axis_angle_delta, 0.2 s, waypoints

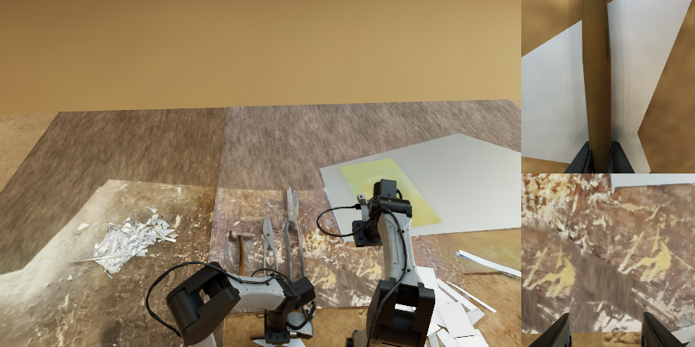R 287 -259 209, 36 0 -93, 0 -100 0, 42. L 109 8 14, 0 1 -100, -100 4 0, 11. Camera -300 72 1016, 74 -4 -67, -5 -100 0

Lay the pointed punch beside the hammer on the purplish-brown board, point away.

right position: 0.0 0.0 0.0; rotation: 0.18 0.98 0.09 0.1; gripper: 4.2
left position: 0.1 0.0 0.2; rotation: -0.88 0.42 0.21 0.1; gripper: 0.0
